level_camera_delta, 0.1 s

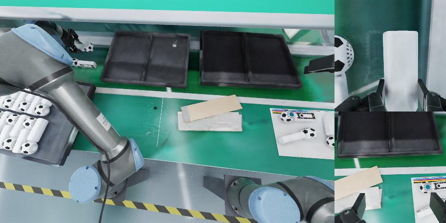R 405 345 243, 7 90 44, 99 -2 -12, 87. L -597 684 726, 5 93 37, 10 -38 92, 45. Camera 760, -5 93 37, 100 5 0

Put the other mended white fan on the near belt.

L501517503497499500459
